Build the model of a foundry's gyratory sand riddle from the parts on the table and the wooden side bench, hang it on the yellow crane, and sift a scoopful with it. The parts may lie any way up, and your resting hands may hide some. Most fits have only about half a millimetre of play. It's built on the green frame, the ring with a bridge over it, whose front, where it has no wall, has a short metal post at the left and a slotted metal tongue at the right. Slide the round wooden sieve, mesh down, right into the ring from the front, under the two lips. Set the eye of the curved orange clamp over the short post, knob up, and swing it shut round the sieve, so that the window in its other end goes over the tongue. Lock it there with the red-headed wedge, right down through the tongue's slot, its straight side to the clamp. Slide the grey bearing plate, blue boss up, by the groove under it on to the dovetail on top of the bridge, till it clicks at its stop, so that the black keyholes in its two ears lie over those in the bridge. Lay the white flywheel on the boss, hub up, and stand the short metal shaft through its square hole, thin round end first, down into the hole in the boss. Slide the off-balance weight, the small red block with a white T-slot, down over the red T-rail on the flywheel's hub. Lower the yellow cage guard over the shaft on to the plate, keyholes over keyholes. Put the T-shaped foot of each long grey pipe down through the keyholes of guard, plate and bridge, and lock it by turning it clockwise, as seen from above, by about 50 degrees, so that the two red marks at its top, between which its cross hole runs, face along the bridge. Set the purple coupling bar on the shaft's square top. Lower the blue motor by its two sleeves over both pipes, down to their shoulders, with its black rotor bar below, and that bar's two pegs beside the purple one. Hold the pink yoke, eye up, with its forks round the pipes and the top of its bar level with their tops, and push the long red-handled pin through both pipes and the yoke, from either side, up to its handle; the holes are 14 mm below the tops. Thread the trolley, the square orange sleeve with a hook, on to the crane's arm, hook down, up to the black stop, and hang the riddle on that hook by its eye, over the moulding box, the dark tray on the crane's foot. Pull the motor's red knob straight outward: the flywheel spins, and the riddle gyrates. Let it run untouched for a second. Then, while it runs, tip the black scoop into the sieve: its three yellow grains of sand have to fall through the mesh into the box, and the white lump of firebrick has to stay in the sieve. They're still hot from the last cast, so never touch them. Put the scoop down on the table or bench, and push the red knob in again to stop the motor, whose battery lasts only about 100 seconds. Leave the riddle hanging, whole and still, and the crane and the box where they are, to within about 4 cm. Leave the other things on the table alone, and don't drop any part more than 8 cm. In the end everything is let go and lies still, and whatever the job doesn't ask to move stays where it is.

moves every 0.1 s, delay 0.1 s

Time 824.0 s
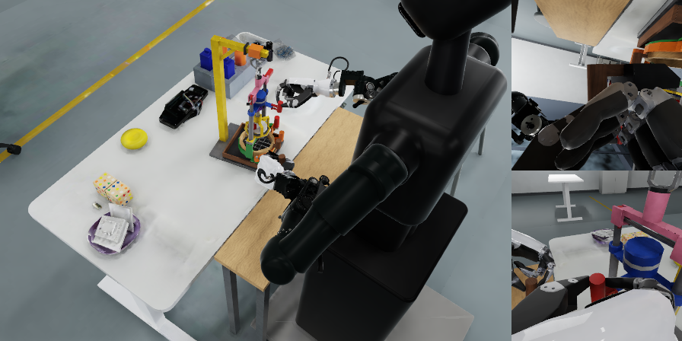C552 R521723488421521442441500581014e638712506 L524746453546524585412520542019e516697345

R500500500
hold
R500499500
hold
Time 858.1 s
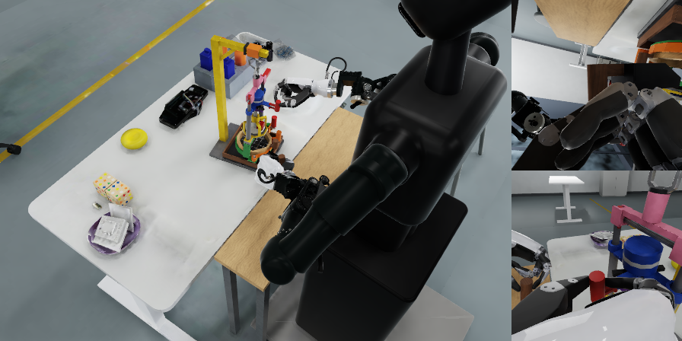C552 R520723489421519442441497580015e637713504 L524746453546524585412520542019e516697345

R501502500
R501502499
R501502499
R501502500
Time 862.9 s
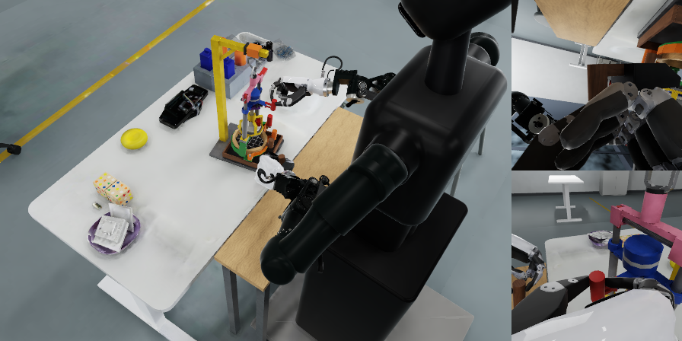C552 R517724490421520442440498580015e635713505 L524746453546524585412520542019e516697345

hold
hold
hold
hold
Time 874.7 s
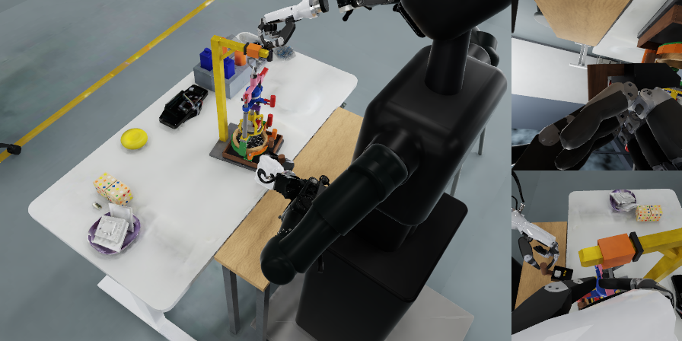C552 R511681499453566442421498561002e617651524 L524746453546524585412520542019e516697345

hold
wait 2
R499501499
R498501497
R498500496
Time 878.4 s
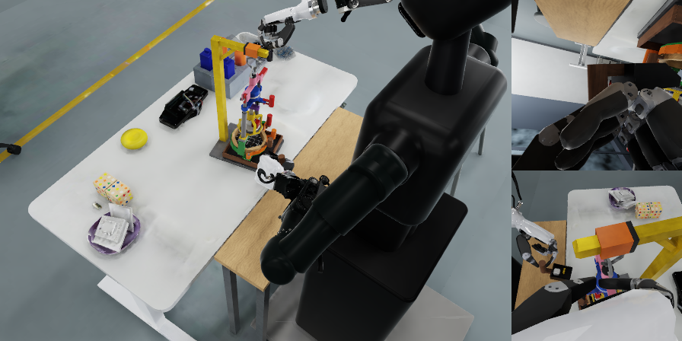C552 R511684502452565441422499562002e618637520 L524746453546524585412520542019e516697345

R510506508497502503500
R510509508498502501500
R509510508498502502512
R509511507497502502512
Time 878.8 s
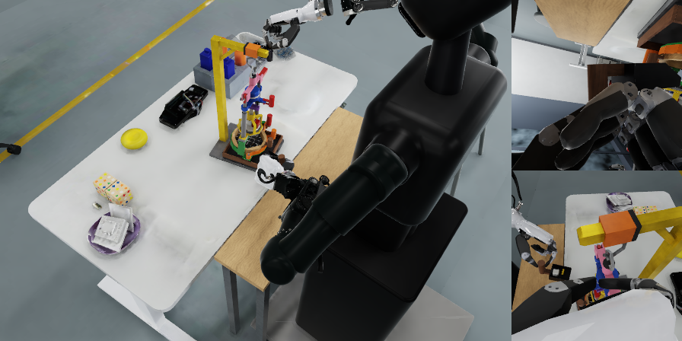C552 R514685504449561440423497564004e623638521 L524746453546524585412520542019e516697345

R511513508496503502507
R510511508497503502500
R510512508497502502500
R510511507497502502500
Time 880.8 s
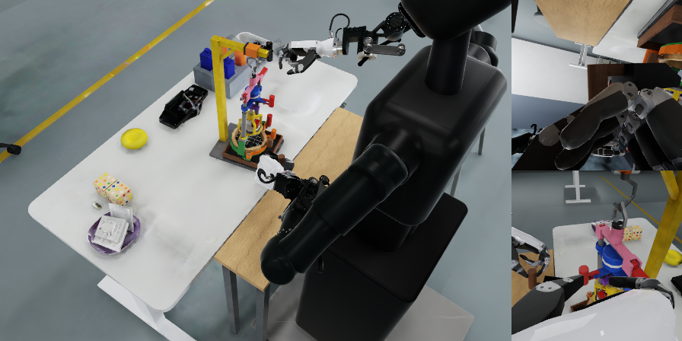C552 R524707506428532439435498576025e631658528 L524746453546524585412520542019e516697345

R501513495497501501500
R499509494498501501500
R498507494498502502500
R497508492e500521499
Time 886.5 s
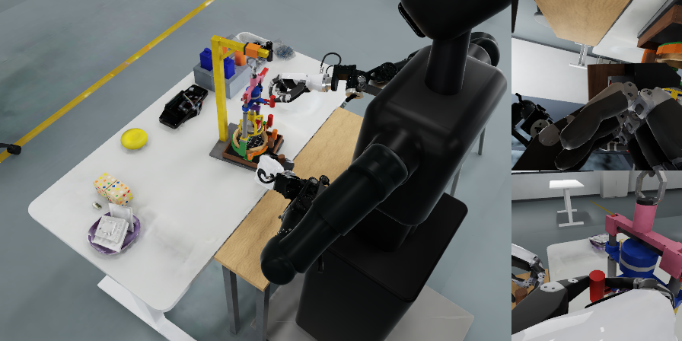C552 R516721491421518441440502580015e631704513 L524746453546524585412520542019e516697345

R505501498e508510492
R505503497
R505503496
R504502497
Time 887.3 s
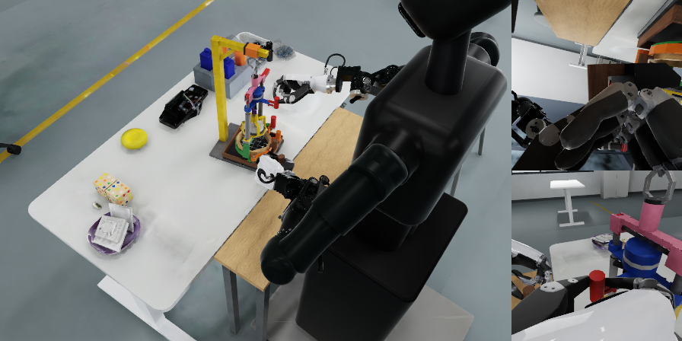C552 R519720490421518441440502580015e634707511 L524746453546524585412520542019e516697345

R502503498
R501502498
hold
hold
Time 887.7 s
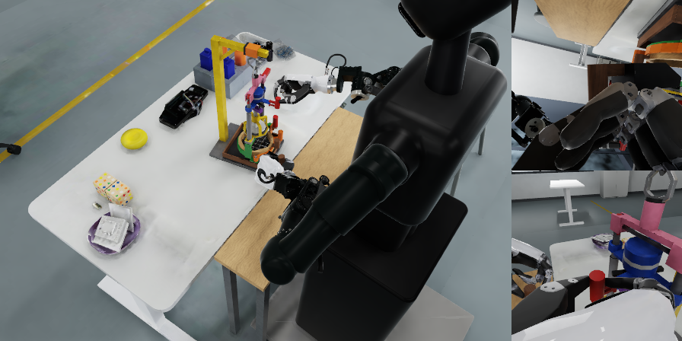C552 R519721490421518441441502580015e636708510 L524746453546524585412520542019e516697345

hold
hold
hold
R499501501
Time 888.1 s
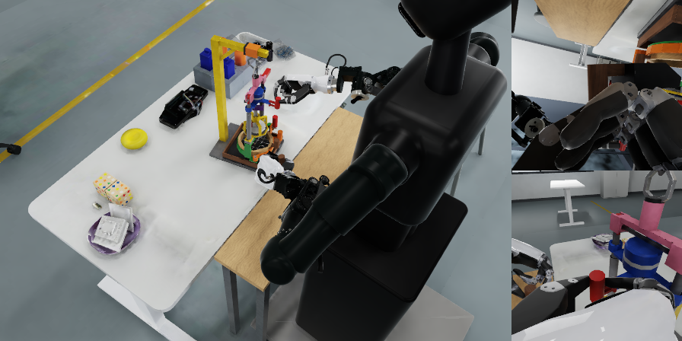C552 R519721489421518441440502580015e635708510 L524746453546524585412520542019e516697345

R497501502
R496501502
R495501503
R497501502
R497500502
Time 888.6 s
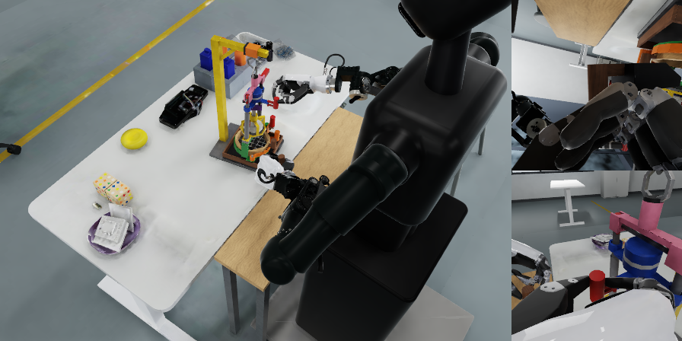C552 R518721490421518441440502580015e634708510 L524746453546524585412520542019e516697345

R496500503
R495500503e497504496
R495499503e497504496
R497499501
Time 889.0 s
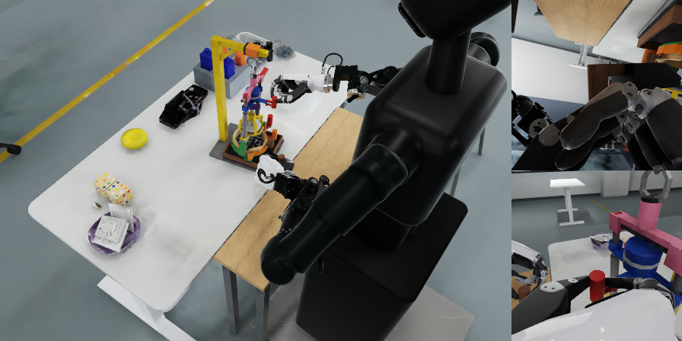C552 R517721491421519441440502580015e634709509 L524746453546524585412520542019e516697345

R498499501
R499499502
R499499502
R499499502
R499499502
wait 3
R500501500
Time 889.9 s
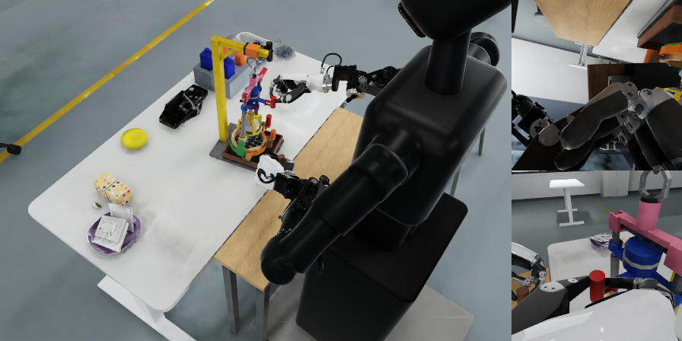C552 R516721491421519441440502580015e633709509 L524746453546524585412520542019e516697345

R500503500502500500490
R500503500
R500505499
R500506499501500499490
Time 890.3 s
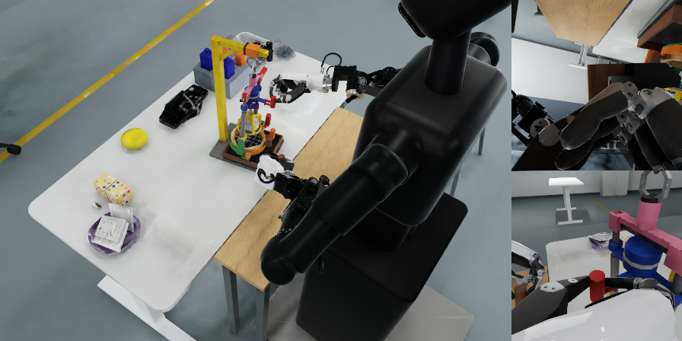C552 R516721491421519441440500580015e633709509 L524746453546524585412520542019e516697345

R501506499
R500500500500500500490
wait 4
R500502500
R501504499501500499490
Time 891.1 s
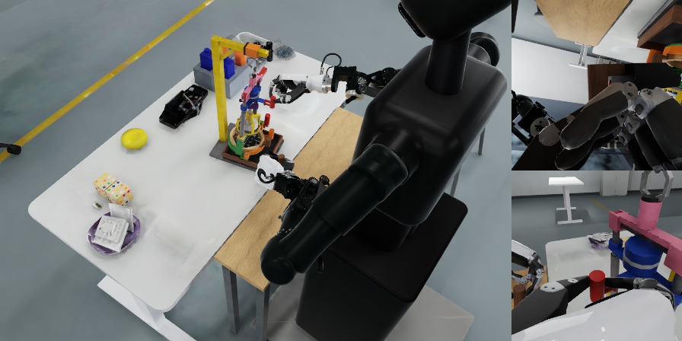C552 R516722491421519442440500580015e633709508 L524746453546524585412520542019e516697345

R501506498
R501506498
R501506498500501498523
R501506499500501498523
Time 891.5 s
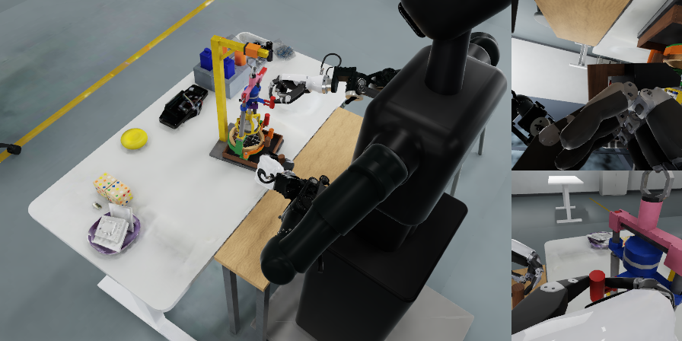C552 R516722491421520442441499581015e633709508 L524746453546524585412520542019e516697345

R501505498500500499514
R500498498500499501505
R500498498
hold
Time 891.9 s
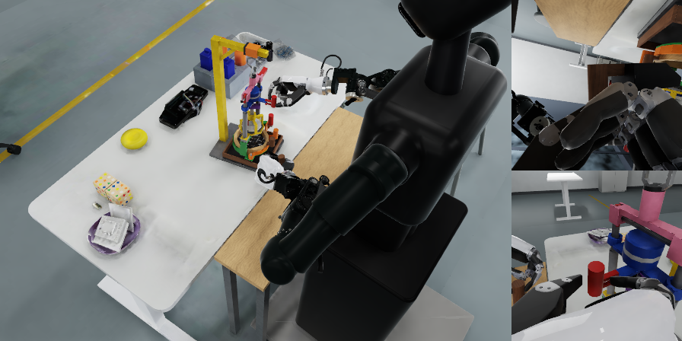C552 R516724491421521442441500581029e633709508 L524746453546524585412520542019e516697345

hold
hold
hold
hold
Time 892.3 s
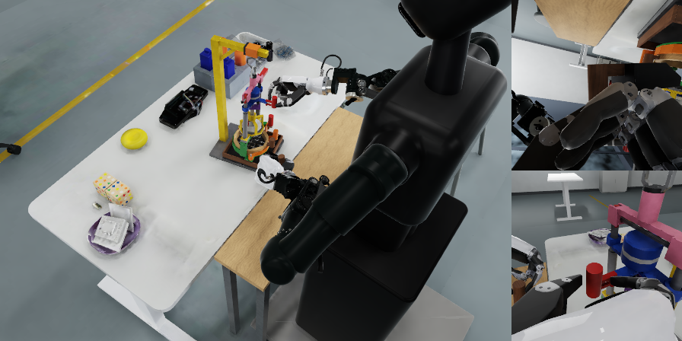C552 R516723491421521442441500581029e633709508 L524746453546524585412520542019e516697345

hold
hold
hold
hold
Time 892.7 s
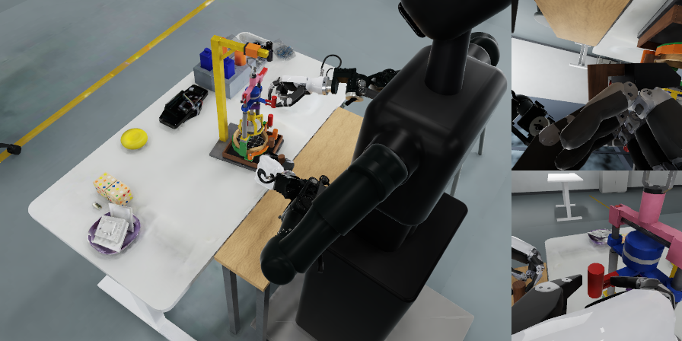C552 R516723491421521442441500581029e633709508 L524746453546524585412520542019e516697345

hold
R505499504
R509498507
R511499508
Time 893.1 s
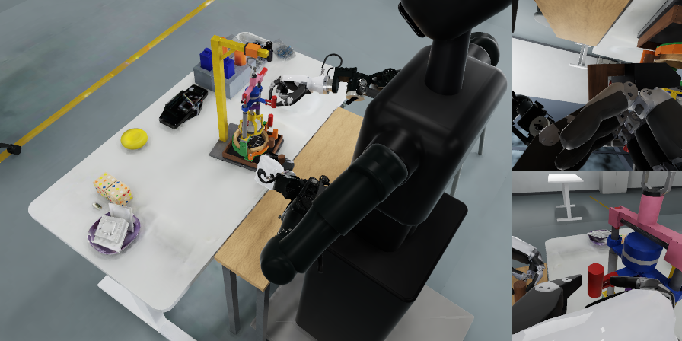C552 R517722492421521442441499580029e634709509 L524746453546524585412520542019e516697345

R510499507
R509500506
R508500506
R507500505
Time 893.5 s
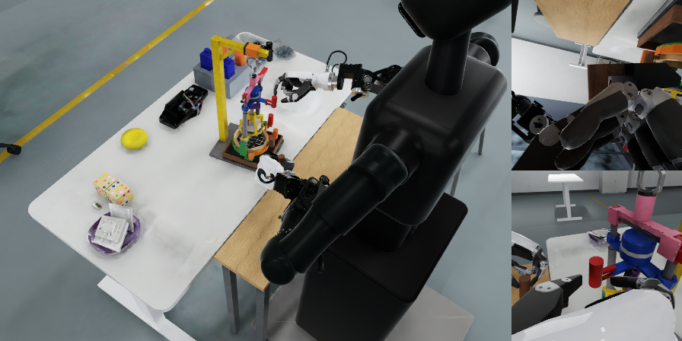C552 R521722494421521442441499580029e638708510 L524746453546524585412520542019e516697345

R507499505
R506500504
R505500504
R504500503
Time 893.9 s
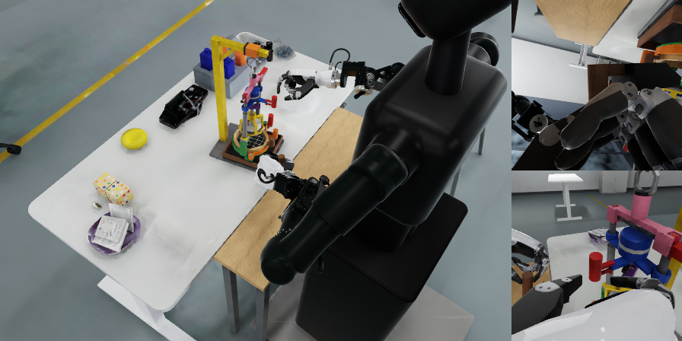C552 R523721496421521442441499581029e641707511 L524746453546524585412520542019e516697345

R504500502
R504500502
R504500503
R504500503
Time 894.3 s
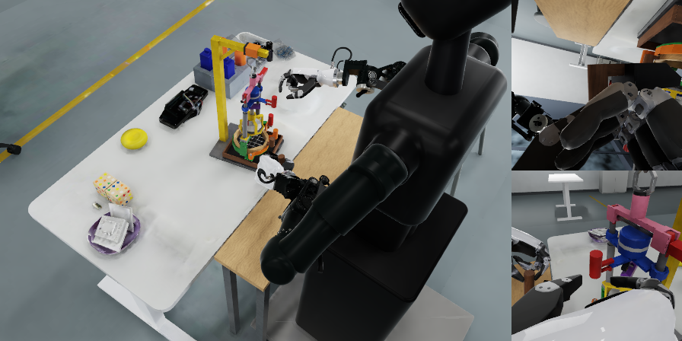C552 R525721497421521442441499581029e642706511 L524746453546524585412520542019e516697345

R504500502
R504500502
R504500503
R504500503
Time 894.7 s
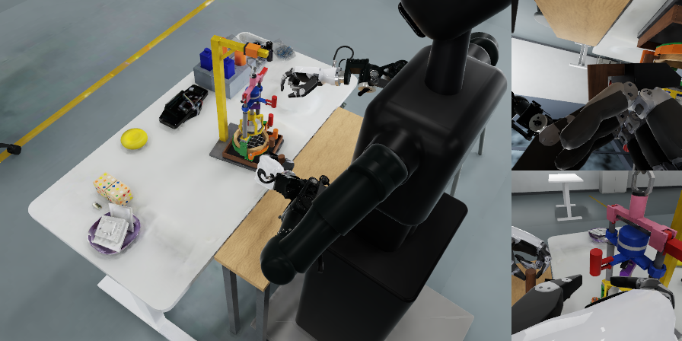C552 R526720498421521442441499581029e644705512 L524746453546524585412520542019e516697345

R504500502
R504500502
R504500503
R503501502
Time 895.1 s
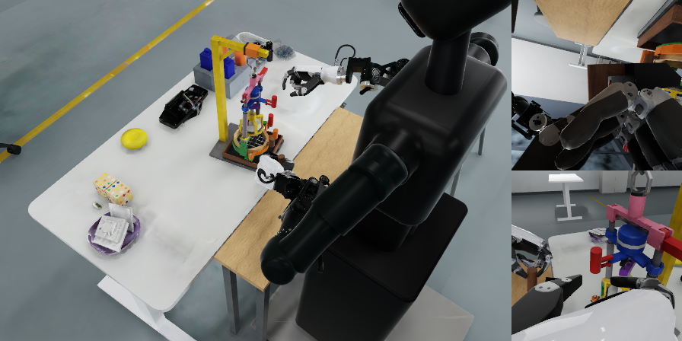C552 R527720499421521442441499581029e645705512 L524746453546524585412520542019e516697345

hold
hold
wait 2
R495501496
R490500492
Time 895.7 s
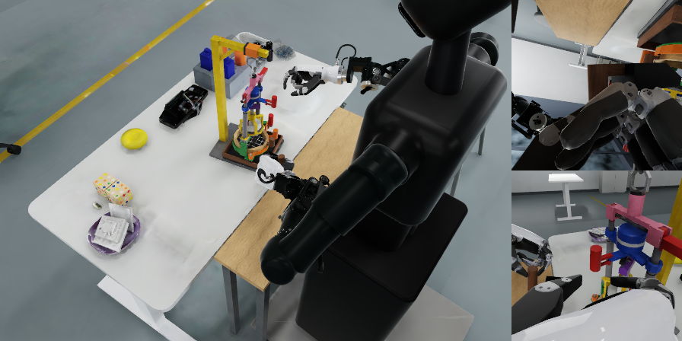C552 R528720499421521442441500581029e645704512 L524746453546524585412520542019e516697345

R487499490
R487498491
R488499491
R487499491
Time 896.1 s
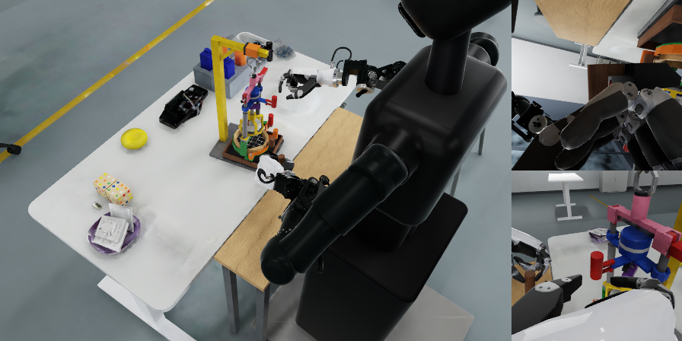C552 R524720496421521442441500581029e641706511 L524746453546524585412520542019e516697345

R487499490
R489498492
R490499493
R490501493
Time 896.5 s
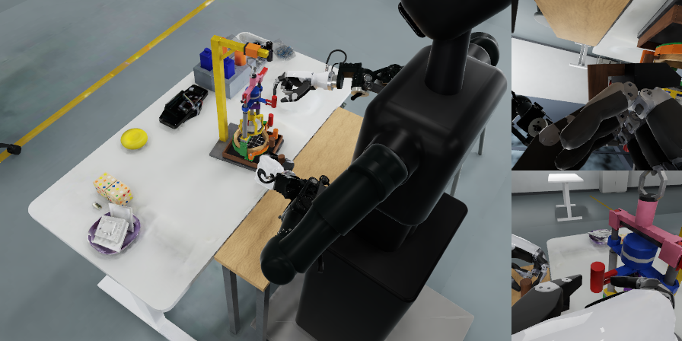C552 R520721493421521442441500581029e636708510 L524746453546524585412520542019e516697345

R490502493
R494500496500500500468
R497499499500500500468
R498499500500500500489
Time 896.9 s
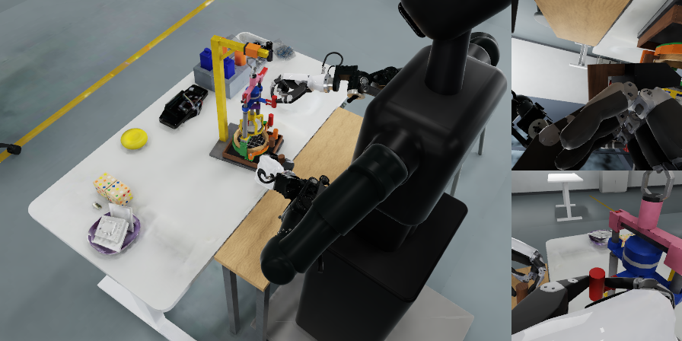C552 R517721491421521442441500581015e633709509 L524746453546524585412520542019e516697345

R497499500500500500489
R494499501500500500489
R492499503e494503496
R492499503e494503496
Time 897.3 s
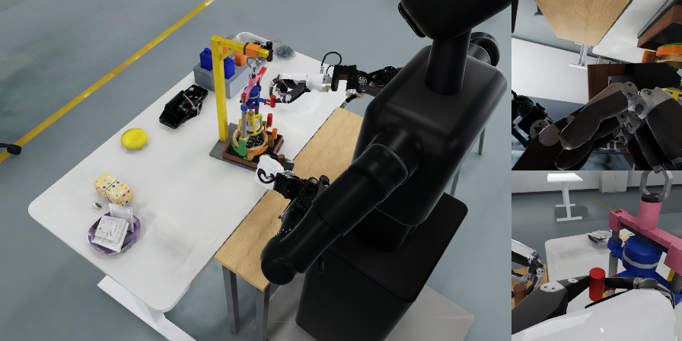C552 R516721491421522442441500581015e632709509 L524746453546524585412520542019e516697345

R493499502
R494499502
R494499502
R494499502
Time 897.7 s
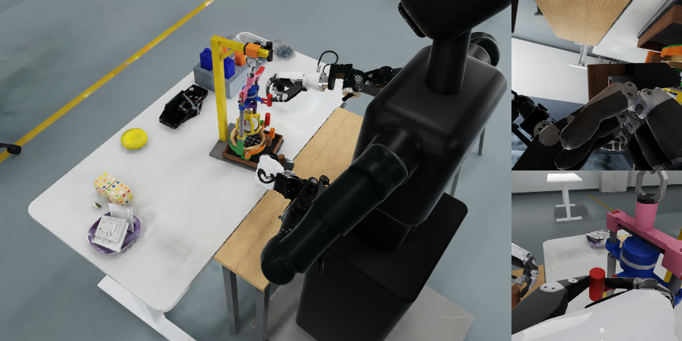C552 R513721492421521442441500581015e630709508 L524746453546524585412520542019e516697345

R494499502
R494499502
R495499502
R497499501
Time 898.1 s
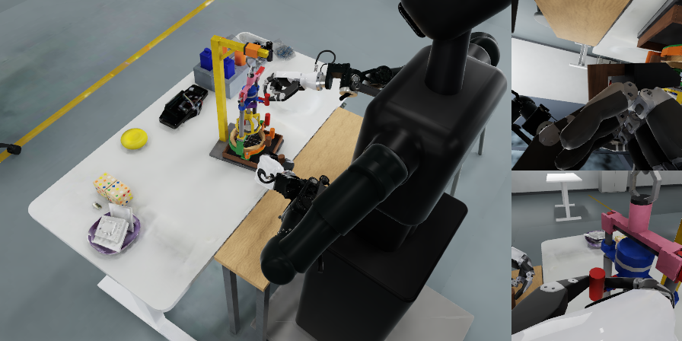C552 R511721493421521442441500581015e629709508 L524746453546524585412520542019e516697345

R496499502
R495499502
R495499502
R495499502
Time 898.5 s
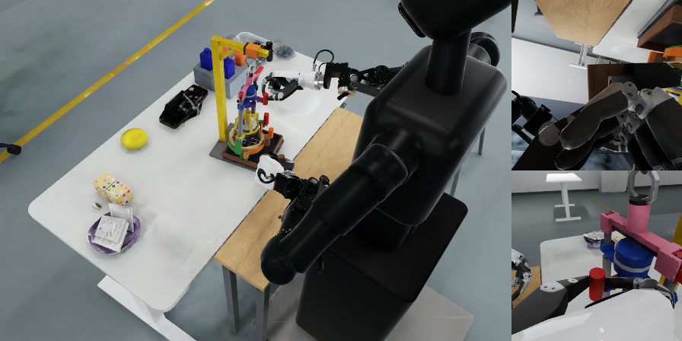C552 R510721494421521442441500581014e628709508 L524746453546524585412520542019e516697345

R495499502
R495499503
R495500502e495495504
R497500502e496495504
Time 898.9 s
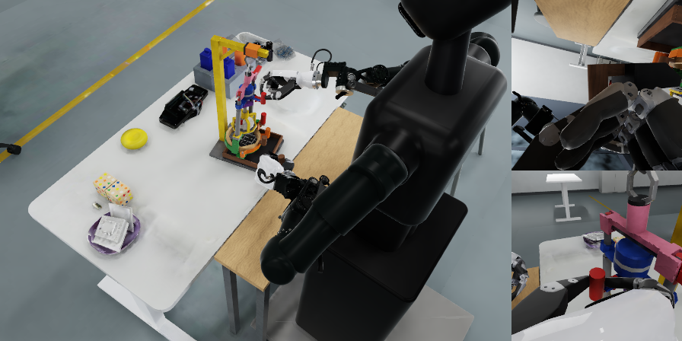C552 R509721494421521442441500580014e626709508 L524746453546524585412520542019e516697345

R499500503
R499500503
hold
hold
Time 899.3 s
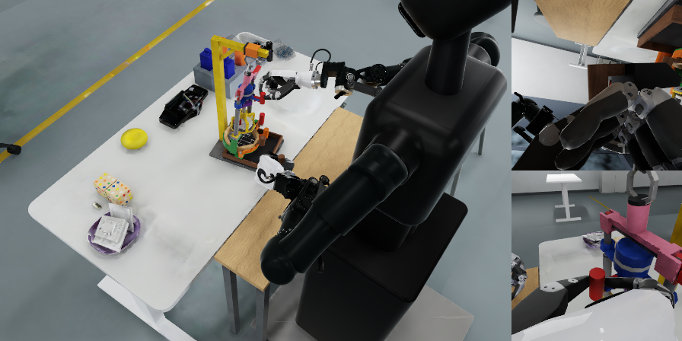C552 R508721494421521442441500580014e626708509 L524746453546524585412520542019e516697345

hold
hold
R502500499
R504500498
R505500498
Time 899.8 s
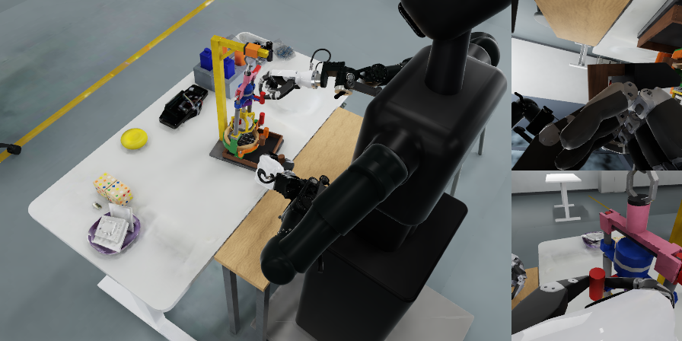C552 R508721494421521442441500581014e626708509 L524746453546524585412520542019e516697345

R505500498
R505499498
R505499498
R504499498
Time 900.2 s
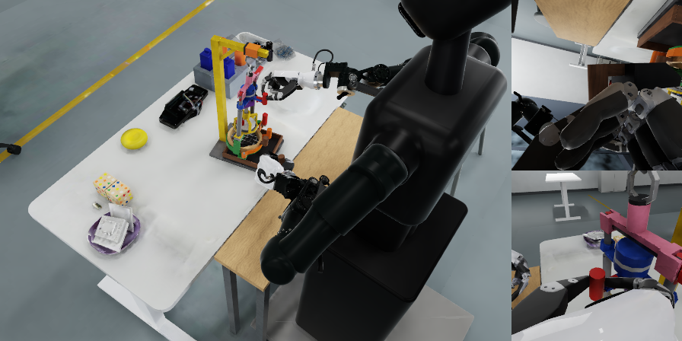C552 R510721494421522442441500581014e627708509 L524746453546524585412520542019e516697345

R504499497
R504499497
R504499497
R504499497
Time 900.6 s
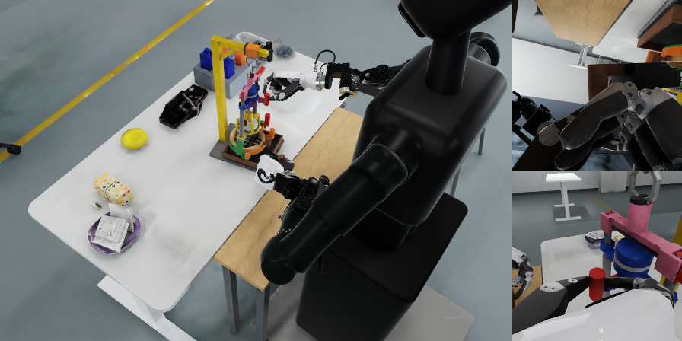C552 R512721493421522442441500581014e629708509 L524746453546524585412520542019e516697345

R504499497
R505499497
R504498497
R502498498
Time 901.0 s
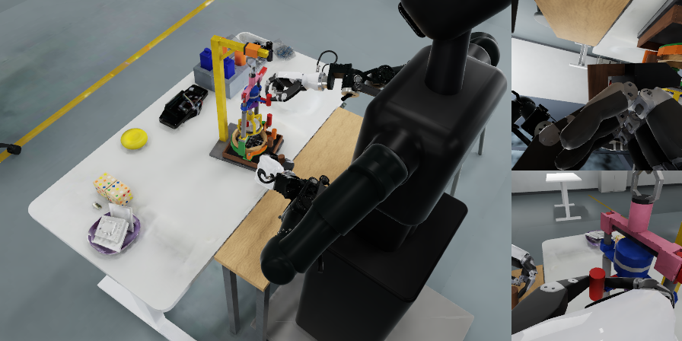C552 R513721493421522442441500581014e630708509 L524746453546524585412520542019e516697345

R501499499
R500499499
R500499498
hold
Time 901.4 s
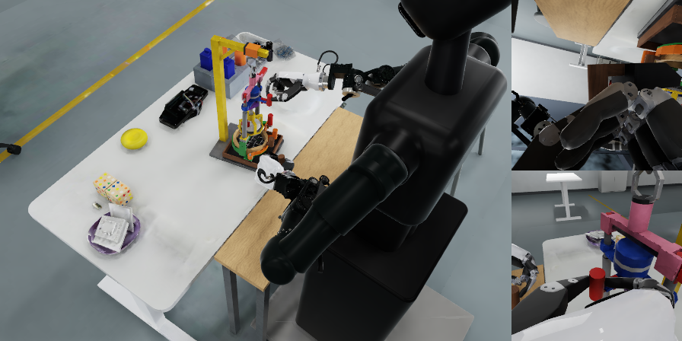C552 R513721493421522442441500581014e630708509 L524746453546524585412520542019e516697345

hold
hold
hold
hold
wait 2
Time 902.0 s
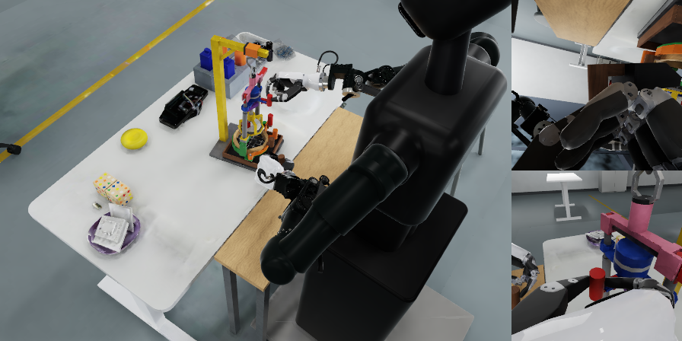C552 R513721492421522442441500581014e630708509 L524746453546524585412520542019e516697345

hold
hold
hold
hold
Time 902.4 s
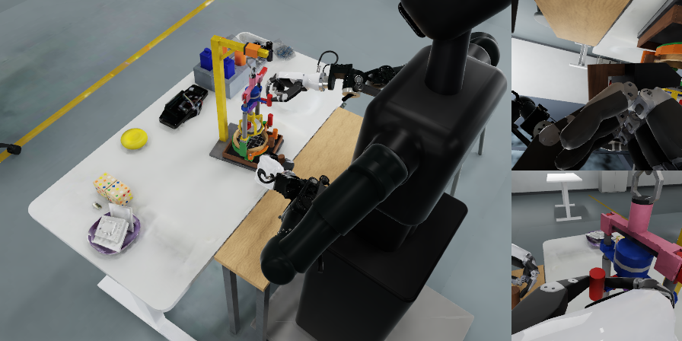C552 R513721492421521442441500581014e630708509 L524746453546524585412520542019e516697345

hold
hold
hold
hold
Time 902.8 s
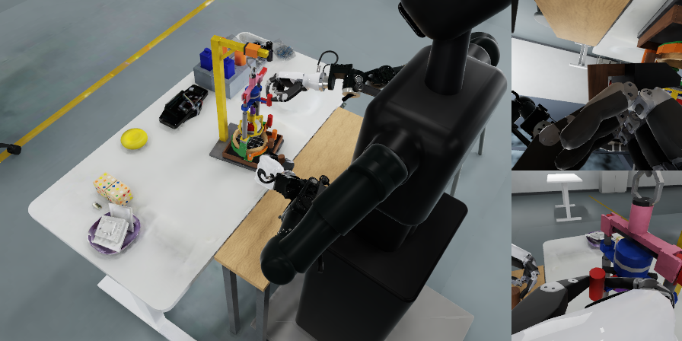C552 R513721492421521442441500581014e630708509 L524746453546524585412520542019e516697345

hold
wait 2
R500502501
R500503501
R500503500500500500522
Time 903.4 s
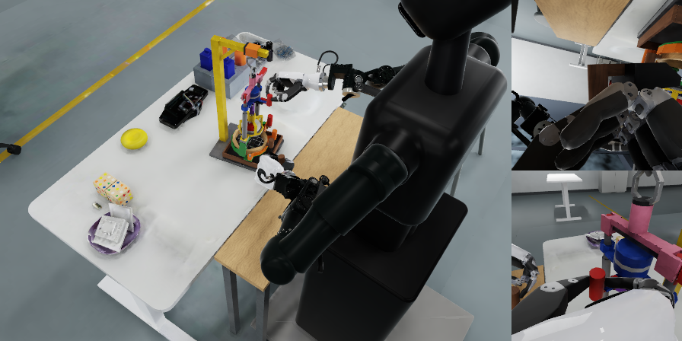C552 R513721492421521442441500581014e630708509 L524746453546524585412520542019e516697345

R501502500500500500522
R501502500500500500515
hold
hold
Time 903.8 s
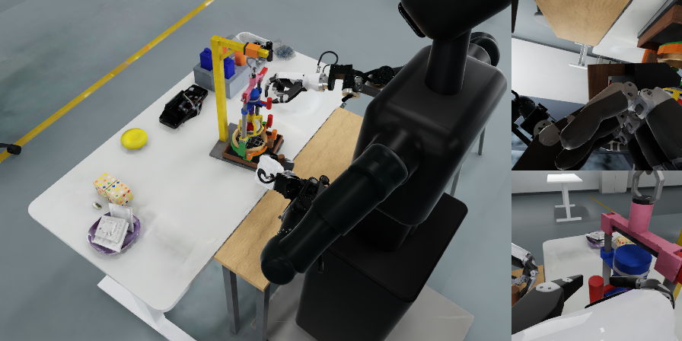C552 R513721492421521442441500581027e630708509 L524746453546524585412520542019e516697345

hold
hold
hold
hold
